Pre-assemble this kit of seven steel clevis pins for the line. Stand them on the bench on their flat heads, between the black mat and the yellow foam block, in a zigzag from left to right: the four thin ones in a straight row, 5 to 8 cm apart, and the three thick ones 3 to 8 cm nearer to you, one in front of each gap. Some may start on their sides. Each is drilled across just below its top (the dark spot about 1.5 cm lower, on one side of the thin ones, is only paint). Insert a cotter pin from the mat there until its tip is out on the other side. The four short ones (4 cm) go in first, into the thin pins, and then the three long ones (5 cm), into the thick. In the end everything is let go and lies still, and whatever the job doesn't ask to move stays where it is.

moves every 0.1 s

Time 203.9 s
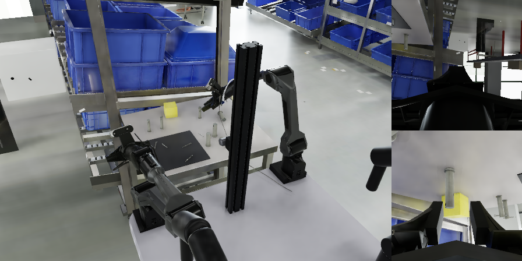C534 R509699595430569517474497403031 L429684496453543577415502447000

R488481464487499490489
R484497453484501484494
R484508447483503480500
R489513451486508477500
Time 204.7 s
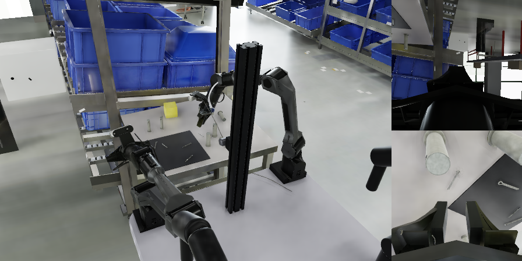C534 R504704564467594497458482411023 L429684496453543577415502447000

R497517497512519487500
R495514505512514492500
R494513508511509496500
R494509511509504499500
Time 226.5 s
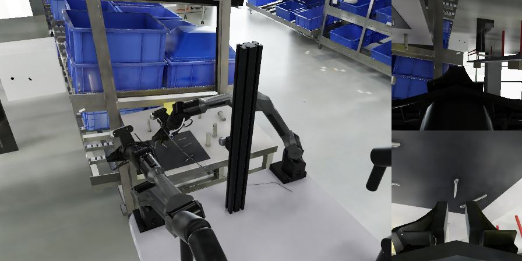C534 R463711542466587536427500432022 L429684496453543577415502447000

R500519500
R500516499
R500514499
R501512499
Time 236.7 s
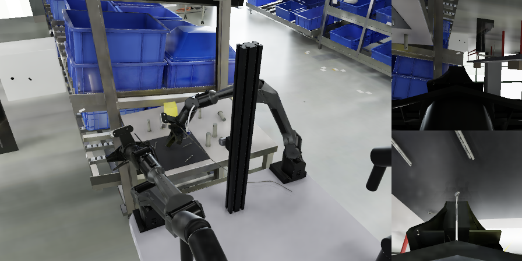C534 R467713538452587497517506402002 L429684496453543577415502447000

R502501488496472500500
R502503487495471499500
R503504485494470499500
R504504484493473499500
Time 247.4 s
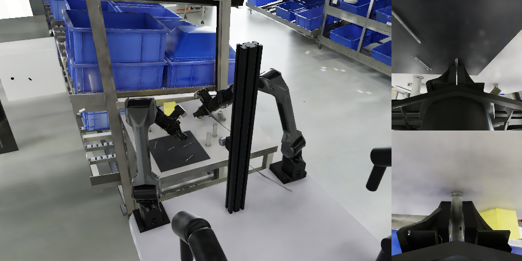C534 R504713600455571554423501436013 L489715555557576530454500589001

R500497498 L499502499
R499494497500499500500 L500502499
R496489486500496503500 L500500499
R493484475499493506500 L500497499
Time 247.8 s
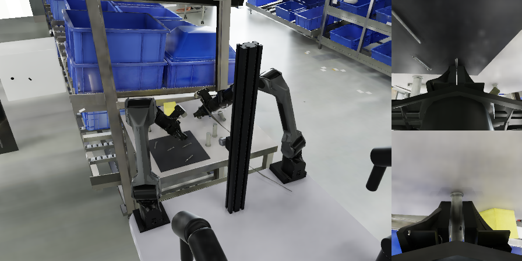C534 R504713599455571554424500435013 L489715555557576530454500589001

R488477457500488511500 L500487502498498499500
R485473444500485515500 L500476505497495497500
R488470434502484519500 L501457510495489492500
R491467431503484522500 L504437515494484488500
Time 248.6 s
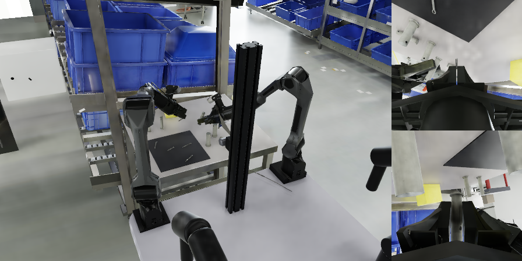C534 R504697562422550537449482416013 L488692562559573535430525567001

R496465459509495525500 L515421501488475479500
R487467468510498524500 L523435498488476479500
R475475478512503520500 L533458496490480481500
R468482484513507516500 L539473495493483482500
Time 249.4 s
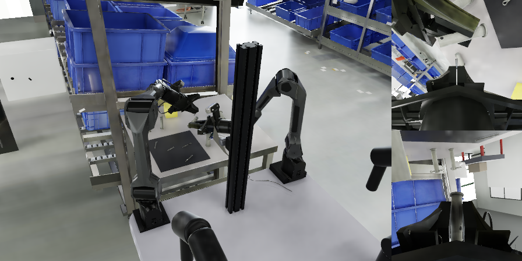C534 R494690544413522544452485413013 L501682559564567539423559525001

R494490502506503505500 L513487496506498496500
R495489502505502505500 L510484498507498497500
R496490502504501505500 L508480500507499497500
R496490502504501505500 L507478502507499497500
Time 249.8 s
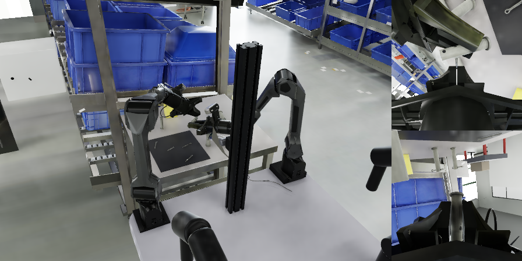C534 R494690544414521547450487414013 L503685557564566540423560524001

R496490502504500505500 L506477502507499497500
R496491501504500505500 L506476502507499497500
R498493501503500504500 L506477502506500497500
R498495500502500503500 L506477502506500497500
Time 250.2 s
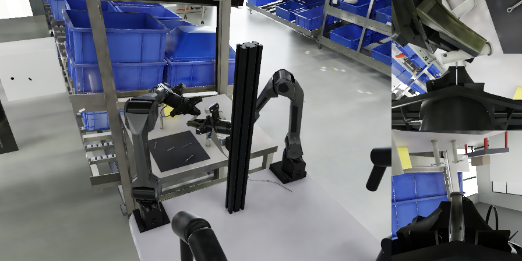C534 R493688545414516548450488414013 L503684557564565541424560524001

R499497499 L505480503505500498500
L503485503504500499500
L501491503
L500496502
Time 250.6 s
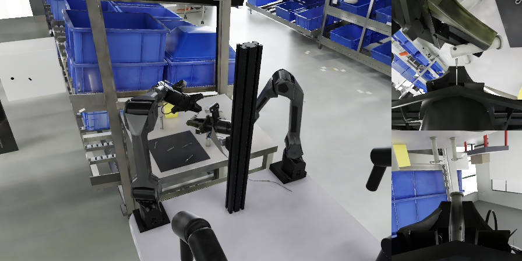C534 R493687545413515548451488414013 L504680557565562543425560527001

L500499501
L500499501
hold
hold
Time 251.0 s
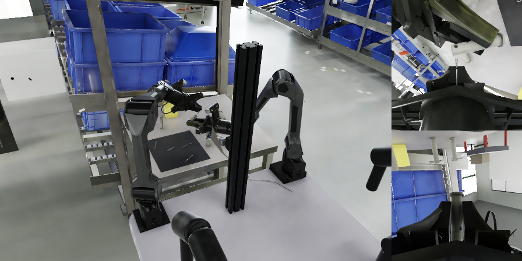C534 R493687545413514548451488414013 L504679558565562544425560527001

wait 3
L499501499
R501500501 L499501498
R501501503 L498501497
R502501504500501499500 L498500496500501501500
R502501505 L497501495
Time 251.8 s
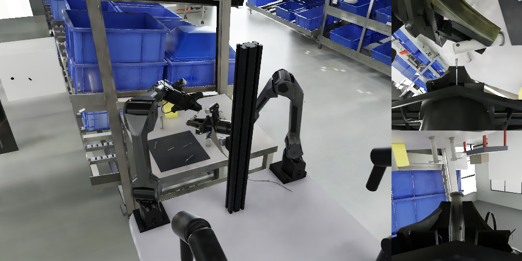C534 R492687545413514547451488414013 L504678558565562544425560527001

R502501506 L497503495
R502501505 L498504495
R502501504 L498505495
R502501503 L498505496
R502501503 L498506496
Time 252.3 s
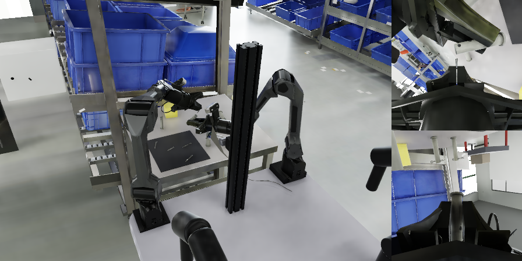C534 R493687545413514548451488414013 L504678557565561545425560527001

R501501502 L498506496
L498505496
L498503497
L499501498
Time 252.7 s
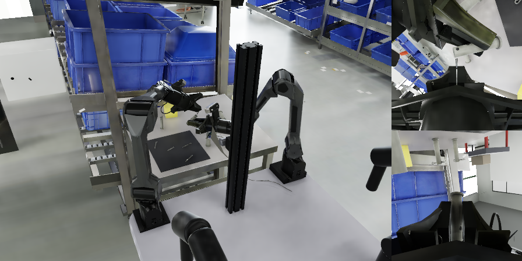C534 R493688546414515548450488414013 L504679556565562544424560527001

hold
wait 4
L500501501
L499502501
L499502500
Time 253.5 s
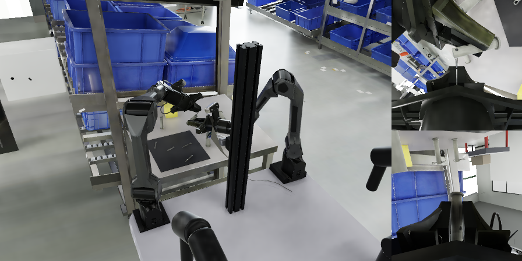C534 R493688546414515548450488414013 L503679556565563543424559528001

L500502500
hold
hold
hold
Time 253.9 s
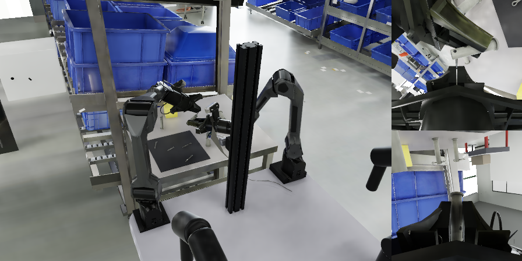C534 R493688546414515548450488414013 L503679556565563543424559528001

R502500504500502500490
R503500508
R502500507
R501500504
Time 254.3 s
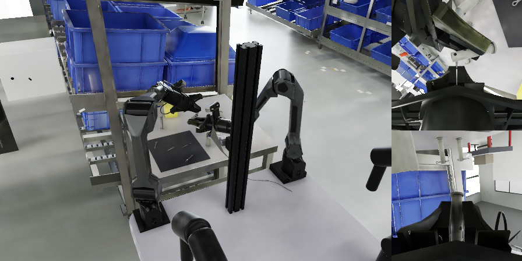C534 R494688548415515550448488415013 L503679556565563543424559528001

hold
hold
R500500501
R501500502500501500490
R501500502
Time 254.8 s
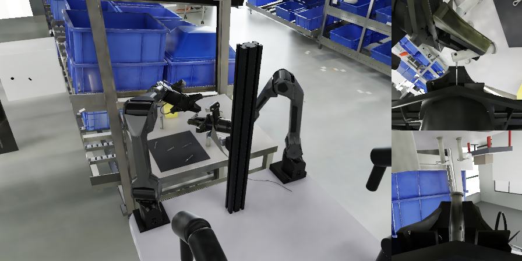C534 R494688548415515550448488415013 L503679556565562544424559527001

hold
hold
hold
R501500502
hold
L501500500
L502499499
L502499499
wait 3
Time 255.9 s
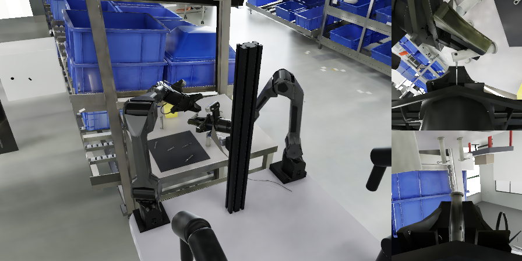C534 R494688548415515550448488415013 L503679556565562544424559527001

hold
L502499500
L502499500
hold
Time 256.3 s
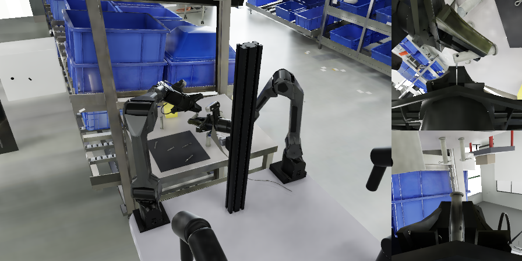C534 R494688549415516551447488416013 L504679556565563544424560527001

R499499498
R499499498
R499499498
R499499498
R499500498
R499500498
R499500498
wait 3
L500500500
L499500499
L498501496
L497501493
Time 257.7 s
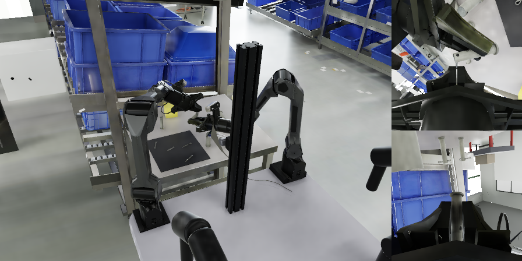C534 R494687548415515551447488416013 L504679556565563543424559527002

L496501490
L495501488
L495501488
L496501488
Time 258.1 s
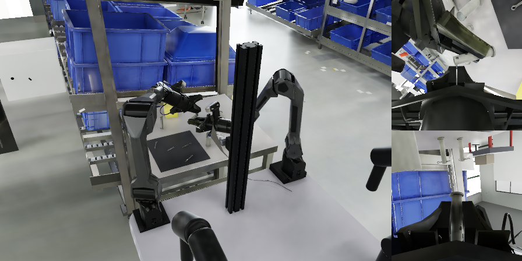C534 R494688548415516550448488416013 L503679553565563544424559528002

L496501490
L497501492
L498501494
L498501495
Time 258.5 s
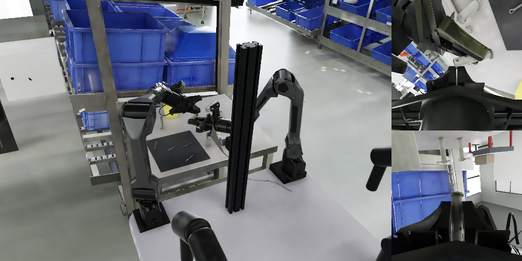C534 R494687548415516550448488416013 L502679552565563544424559528002

L499501496
L499501496
L499501497
L499501498
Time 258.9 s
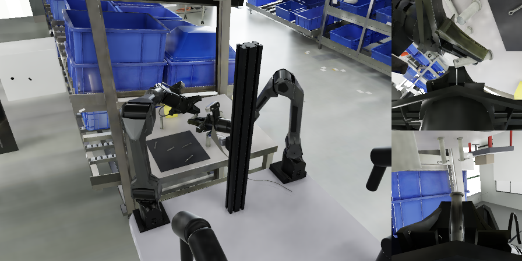C534 R494687548415515550448488416013 L502679551565562544424559528002

hold
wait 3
L500501499
L500501499
L499501498
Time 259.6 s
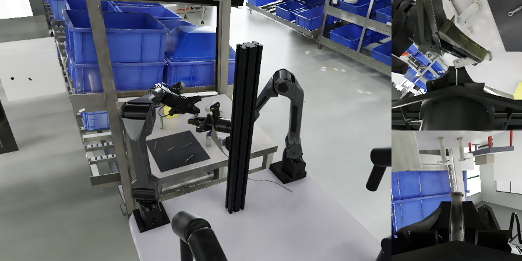C534 R494687548415515550448488416013 L502679551565562544424559527002

hold
hold
L500500499500500501508
L500500499500500501508
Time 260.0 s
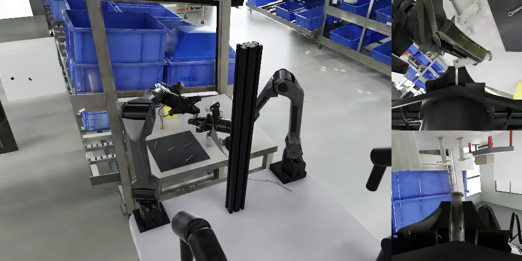C534 R494687548415515550448488416013 L502679551565562544424559527005

L497497500500500501506
L496494502
R499500500 L484490499503500504500
L473485496505500507500
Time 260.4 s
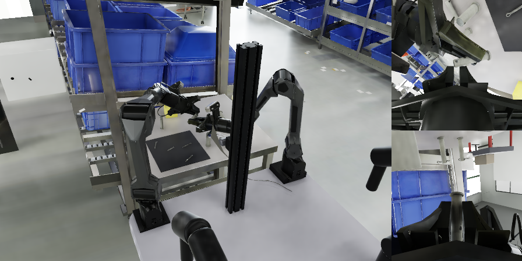C534 R494687548415515550448488415013 L500678550564563544424558528009

R491500504498499498490 L457486486509501514500
R484501506497499496490 L446488477511501519500
R469505512494497490490 L439495466512501524506
R458511515492494485490 L436502459512501527506
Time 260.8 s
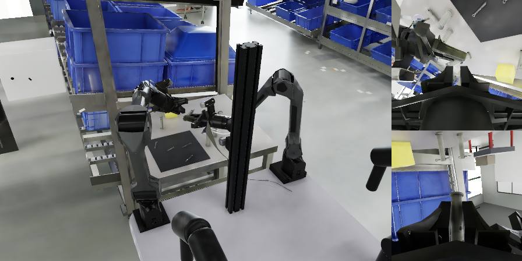C534 R487685552415519550448486416013 L483673540552569551415538535013

R453519524491492478490 L439508456510500529500
R453524531491492474490 L442512457508500529500
R464529542491494470490 L453513465505499524500
R475532550492495468490 L462513474503499520500
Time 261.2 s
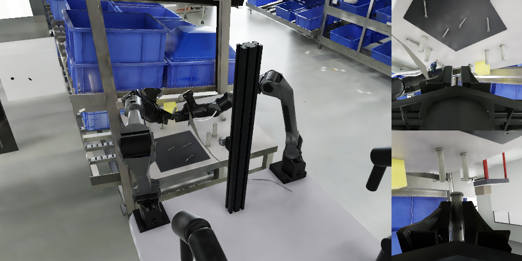C534 R471692565421545541450490414013 L467675524532575557408509539015

R491530551493498470490 L475510487501499513500
R503527549494500473490 L483507496500499508500
R510521535496501480490 L489505503500498504500
R511515523497501485490 L491505506500498503500
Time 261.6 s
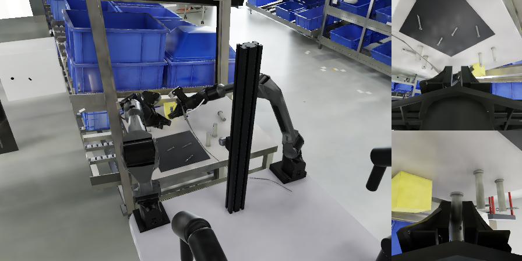C534 R470701581435565538449499414013 L463676520527577558408502540015

R508510508497501492490 L492505508
R505507500497500496490 L492504508
R504505497 L492504509
R503505496 L492504509
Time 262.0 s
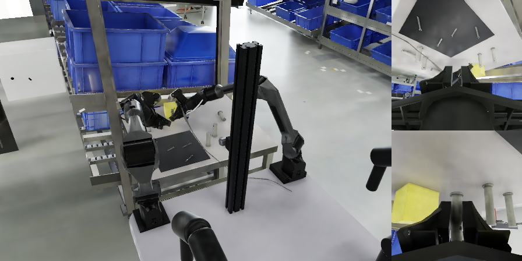C534 R471707584439570537449502414013 L463676520526577558408501540015

R503504496 L493503509
R503505496 L495502507
R504506496 L497501505
R504505496 L498500503
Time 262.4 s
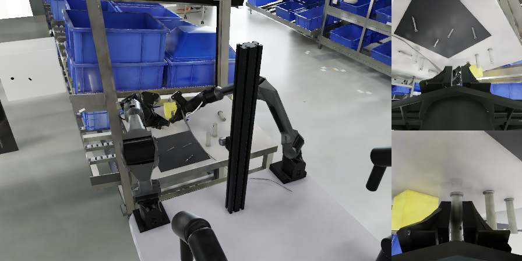C534 R471710584439570537449502414013 L461677521524578558408500539015

R504503495 L499499502
R504500495
R504498496
R504497495
